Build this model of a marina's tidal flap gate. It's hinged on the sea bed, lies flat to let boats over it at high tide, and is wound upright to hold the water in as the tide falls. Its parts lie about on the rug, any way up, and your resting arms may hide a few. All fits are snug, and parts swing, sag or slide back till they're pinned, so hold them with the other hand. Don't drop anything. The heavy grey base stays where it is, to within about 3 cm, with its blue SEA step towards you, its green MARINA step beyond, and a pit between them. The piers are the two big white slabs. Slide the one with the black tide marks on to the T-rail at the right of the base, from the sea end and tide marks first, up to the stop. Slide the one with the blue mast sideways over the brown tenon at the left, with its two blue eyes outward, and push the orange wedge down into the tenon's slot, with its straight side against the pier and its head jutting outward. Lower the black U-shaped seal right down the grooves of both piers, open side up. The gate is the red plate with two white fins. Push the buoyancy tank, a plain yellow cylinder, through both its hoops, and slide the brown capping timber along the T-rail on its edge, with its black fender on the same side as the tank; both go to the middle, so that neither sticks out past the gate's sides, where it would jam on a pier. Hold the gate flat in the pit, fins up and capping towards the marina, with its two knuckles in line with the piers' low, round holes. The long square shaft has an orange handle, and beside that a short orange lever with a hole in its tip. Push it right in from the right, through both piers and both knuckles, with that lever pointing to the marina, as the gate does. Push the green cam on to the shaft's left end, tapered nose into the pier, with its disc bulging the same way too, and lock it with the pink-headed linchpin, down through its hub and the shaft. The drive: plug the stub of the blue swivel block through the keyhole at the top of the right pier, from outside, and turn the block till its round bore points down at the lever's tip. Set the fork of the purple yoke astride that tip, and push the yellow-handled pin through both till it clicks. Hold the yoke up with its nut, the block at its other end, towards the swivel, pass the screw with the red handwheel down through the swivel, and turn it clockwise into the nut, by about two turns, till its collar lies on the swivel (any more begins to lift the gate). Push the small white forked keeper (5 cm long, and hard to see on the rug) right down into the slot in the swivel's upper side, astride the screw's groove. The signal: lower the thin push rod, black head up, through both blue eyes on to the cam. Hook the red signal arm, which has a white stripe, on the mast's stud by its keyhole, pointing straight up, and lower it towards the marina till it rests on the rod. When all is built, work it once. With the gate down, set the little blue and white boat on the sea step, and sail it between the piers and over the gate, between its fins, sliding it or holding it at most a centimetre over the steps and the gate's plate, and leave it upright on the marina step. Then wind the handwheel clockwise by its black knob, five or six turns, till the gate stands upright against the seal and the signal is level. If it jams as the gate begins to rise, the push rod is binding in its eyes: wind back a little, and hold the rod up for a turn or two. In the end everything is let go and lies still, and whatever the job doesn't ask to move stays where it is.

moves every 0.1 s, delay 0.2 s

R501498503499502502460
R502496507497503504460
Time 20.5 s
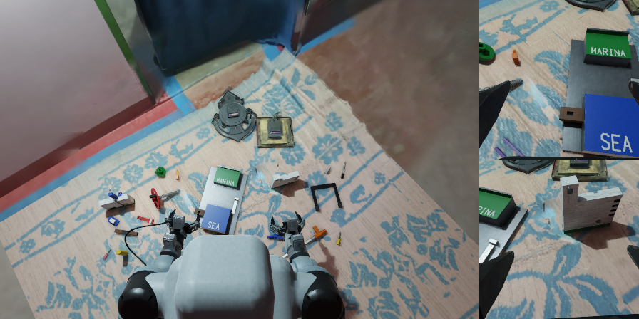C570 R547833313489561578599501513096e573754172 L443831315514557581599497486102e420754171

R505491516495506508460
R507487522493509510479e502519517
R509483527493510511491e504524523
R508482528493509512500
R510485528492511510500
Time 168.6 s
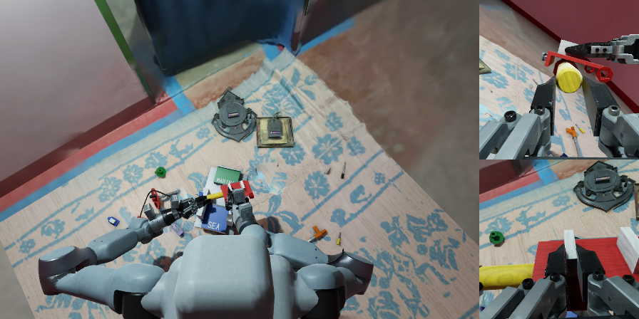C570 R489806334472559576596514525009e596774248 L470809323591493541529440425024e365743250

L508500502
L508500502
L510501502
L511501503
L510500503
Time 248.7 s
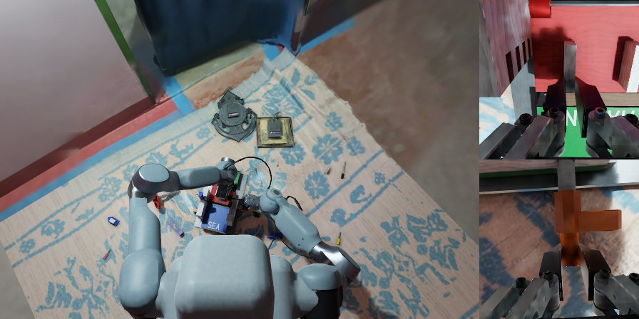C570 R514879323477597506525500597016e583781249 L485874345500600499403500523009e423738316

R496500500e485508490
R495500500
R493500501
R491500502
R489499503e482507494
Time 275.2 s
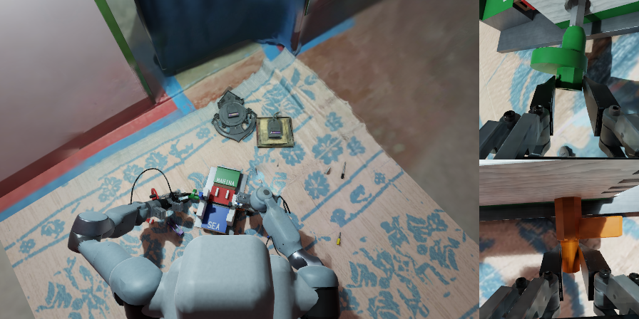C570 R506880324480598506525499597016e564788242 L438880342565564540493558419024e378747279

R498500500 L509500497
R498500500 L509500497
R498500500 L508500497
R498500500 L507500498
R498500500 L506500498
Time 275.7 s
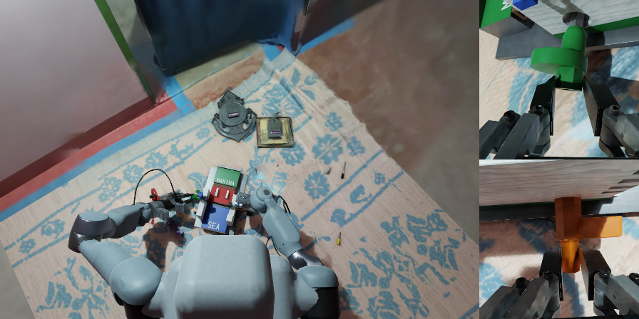C570 R506880324479598506525499597016e564788242 L442880341565564540493558419024e378748279

R498500500 L506500498
R498500500 L507500498
R498500500 L508500497
R498500500 L509500497e499502496
R498500500 L510500497e499503496
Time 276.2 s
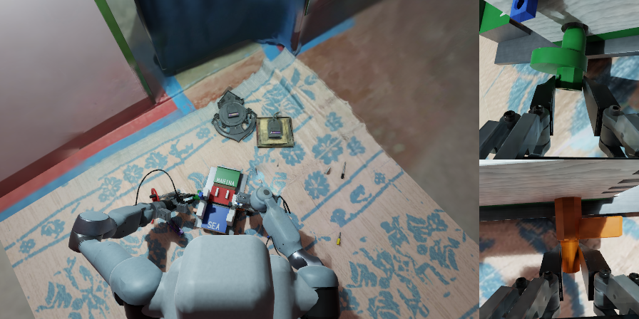C570 R506880324479598506525499597016e564788242 L444880341565564540493558419024e378748279

R498500500 L509499497
R498500500 L510499497
R498500500 L511499496
R498500500 L500500500500500500490
R498500500
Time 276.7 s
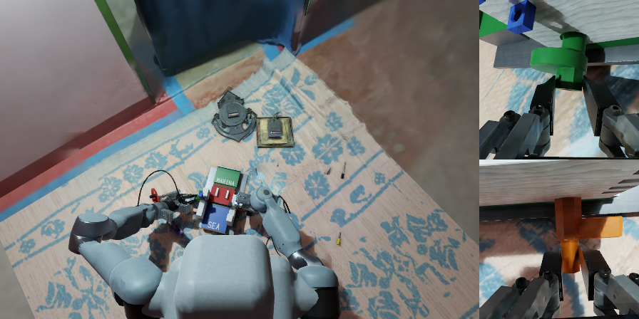C570 R506880324479598506525499597016e564788242 L445880341564565541493558419024e378748278

R498500500
R498500500
R498500500
R498500500 L501500499500500501490
R498500500
R498500500 L503499498
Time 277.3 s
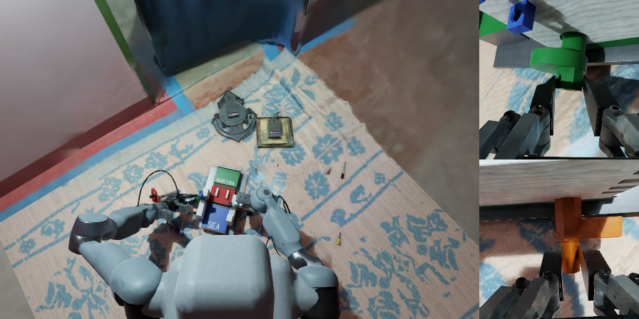C570 R506880324479598506525499597016e564788242 L445880340564565541493558419024e378748278

R498500500 L505499497
R498500500 L508499496
R498500500 L509499496499501499490
R498500500 L508500497
R498500500 L506500498500501500490
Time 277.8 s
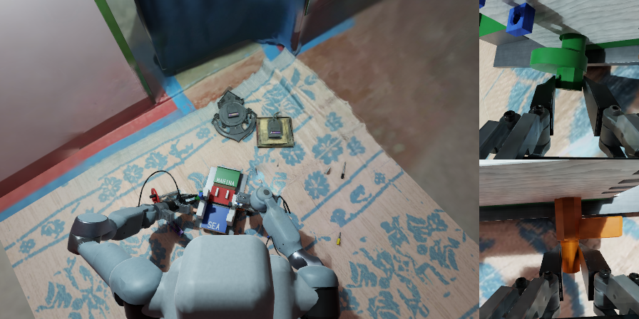C570 R506880324479598506525499597016e564788242 L446880340563566541493558419024e378748278

R498500500 L506500498
R498500500 L508500498
R498500500 L509500497
R498500500 L500500500
R498500500 L500500500500500500490
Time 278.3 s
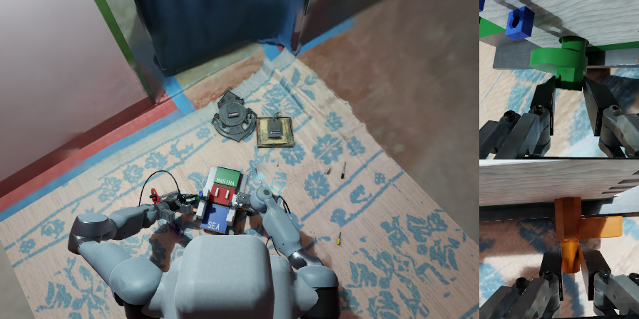C570 R506880324479598506525499597016e564788242 L446880340563566541493558419024e378748278

R498500500
R498500500
R498500500
R498500500
R498500500
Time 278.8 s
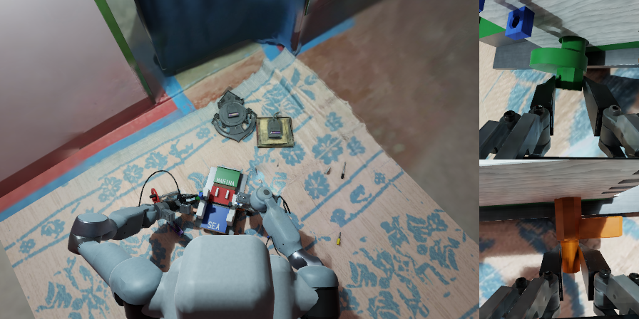C570 R506880324479598506525499597016e564788242 L446880340563566541493558419024e378748278

R498500500 L501499499499499501490
R498500500 L504499498
R498500500 L507499497
R498500500 L509499496500501499490
R498500500 L511498495499502498490
R498500500 L509499496
R498500500 L506499498500501499490
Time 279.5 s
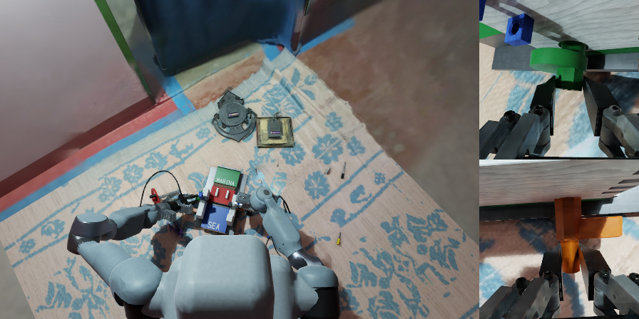C570 R506880324479598506525499597016e564788242 L447880340562567541493557418024e377748278

R498500500 L504499499500500500490
R498500500 L504500498
R498500500 L504500498
R498500500 L505500498
R498500500 L507500498
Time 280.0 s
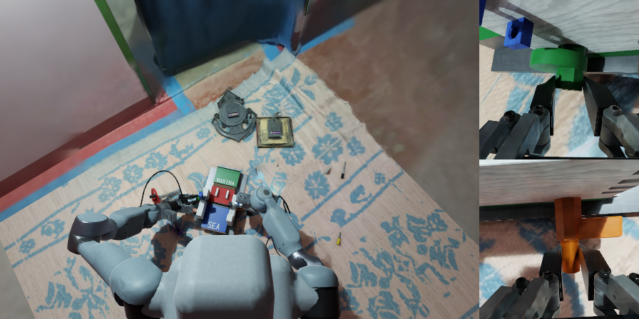C570 R506880324479598506525499597016e564788242 L447880340562567541493557418024e378748278

R498500500 L507500498
R498500500 L508499497
R498500500 L508499497
R498500500 L508500497
R498500500 L508500497
R498500500 L508499498
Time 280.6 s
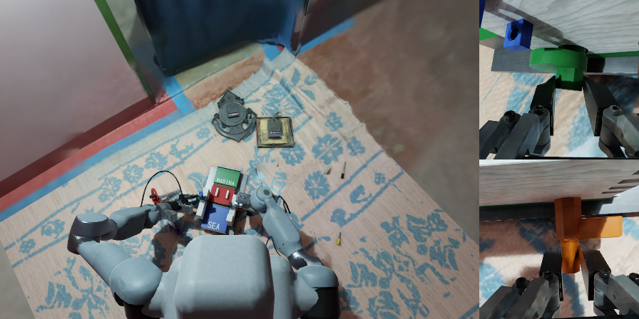C570 R506880324479598506525499597016e564788242 L448880340562567541493557418024e377748278

R498500500 L507499498
R498500500 L507500497
R498500500 L508500497
R498500500 L508499498
R498500500 L507499497
R498500500 L507498496
R498500500 L508498496
R498500500 L508497495
R498500500 L508497495
R498499500 L508498495
R498499500 L508498496
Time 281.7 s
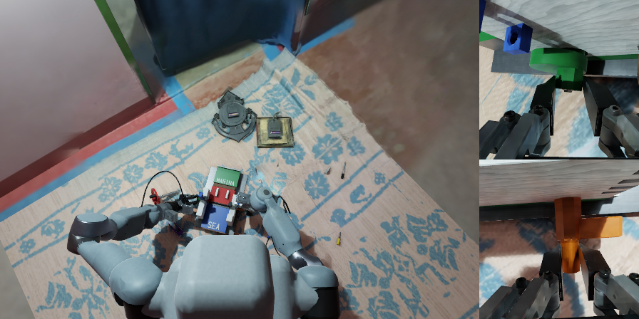C570 R506880324479598506525499597016e564788242 L448880340561567542493557418024e377747278

R498500500 L508498496
R498500500 L508498496
R498499500 L508498496
R498499500 L507498496
R498500500 L507498496
R498500500 L507498496
R498499500 L507498496
R498499500 L507498497
R498500500 L507499497
R498500500 L508499497
R498499500 L508499497
R498499500 L507499497
R498500500 L507499497
R498500500 L507499497
R498499500 L507499497
R498499500 L507499497
R498500500 L507499497
R498500500 L507499497
R498499500 L507499497
R498499500500500501514 L507499497500500500514
R498500500500500501512 L507499497500500500507
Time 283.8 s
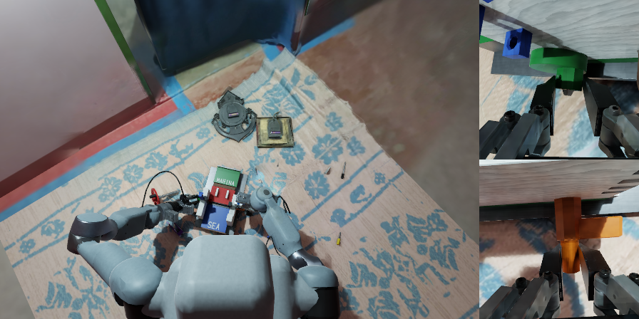C570 R506880324479598506525499597016e563788242 L449880339561567541493557418024e377747278

R500500500500500500508 L507498496500501499505
R502501500 L505499496
R502501500 L505499496
R502501500 L505499496
R502501500 L505499496
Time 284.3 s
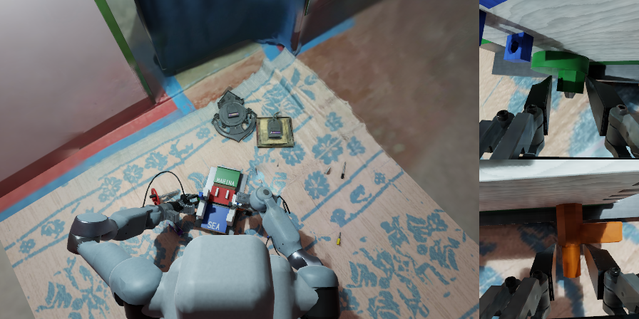C570 R505880325478597506524499597027e564788242 L449880340561567542493558419031e376746277

R503496499 L502496494
R504490499 L499492492
R507480498 L491485489
R509473497 L482480488
R516478491500497503527 L476478486
R522485486501495507527e521494477 L477476486
R532497481501495508518e524492471 L478480486499499500506
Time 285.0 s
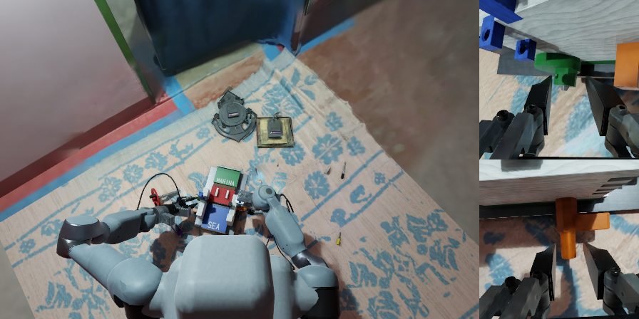C570 R509869323474597505521500598042e571786239 L443871333562567541492557418031e370739273

R532503479500494510505 L478485487499498499506
R531507481500494509500 L480489488499497500500
R531506483500494509500 L475495486497494500500
R529505481500493510500 L471498482496492499500
R531506483500494509500 L469501481496493499500e490492480
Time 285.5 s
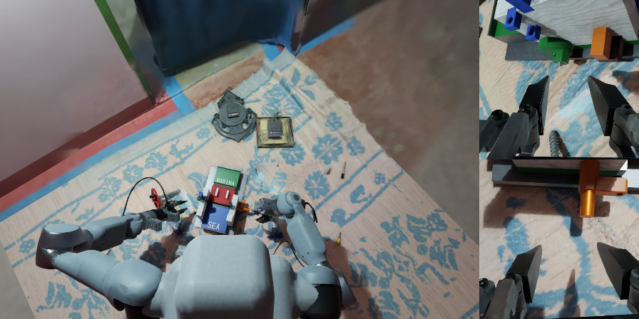C570 R521869315457590502509502600054e582782230 L434865327561567542497555417036e364732266

R529506484500494508500e528485497 L468503480495492499500e492493481
R528505484500494508500e529484501 L467504482495490499500
R530506483499493508500 L464505481495490500500
R518505488499496505500 L475504487496494501500
R522506489499497504500 L474504487496494500500
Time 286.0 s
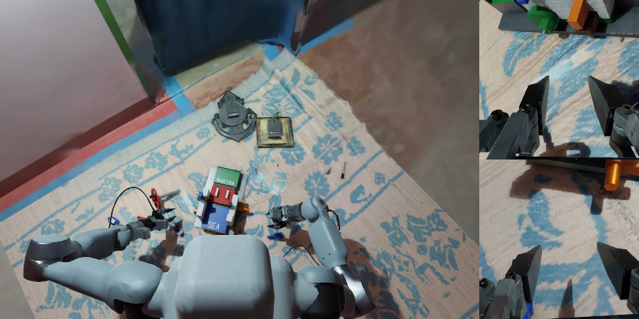C570 R534871307441581496496502600054e594776228 L418866316556569545513547413036e360727258

R524504486500496507500 L470504484496492499500
R534508483500496506500e521486504 L461506479495490500500
R523506488499498504500e518487505 L473505486496493501500
R522508487499499502500 L474504487496494501500
R523507486500499503500 L470504484495492499500
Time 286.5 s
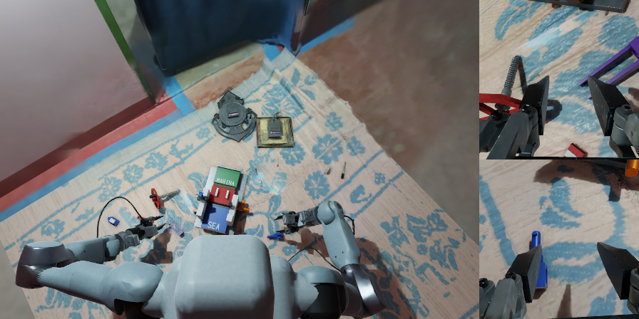C570 R544872302434575493490501599054e599772229 L408867309553571547524541412036e358725254

R532510482499499503500 L461506478494491500500
R523507488 L472505484496494501500
R516506492e512491504 L474504486496494501500e498497489
R512503494e512490504 L470504484495492499500e498497488
R516505490500499500500 L461505480495490500500
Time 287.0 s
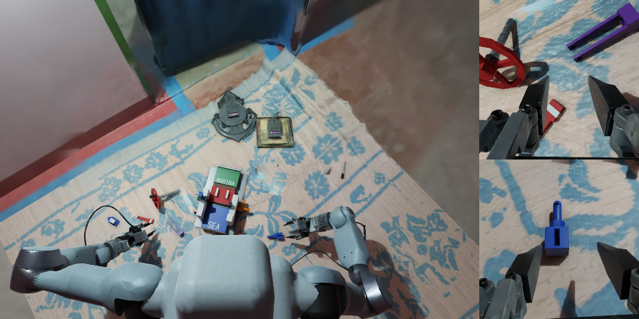C570 R554875297430571492488499599054e603769230 L395868300548573548538532413036e357723250

R509503493 L472504486497494501500
R505503496 L475503485496494501500
R502501498 L469504483495492500500
R502501498e506495504 L462505477494491500500
R501501498e507494505 L472504484496494501500
